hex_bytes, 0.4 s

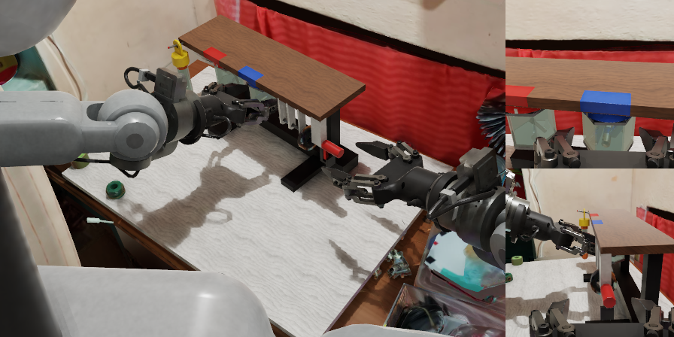R 70 568 581, -62 26 74, 77 0 64, 72. L -50 576 765, 59 38 71, 77 0 -64, 76. Camera 736, -8 70 71, 99 12 0

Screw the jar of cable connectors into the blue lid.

8008008008008008002FF80280E708800800800259
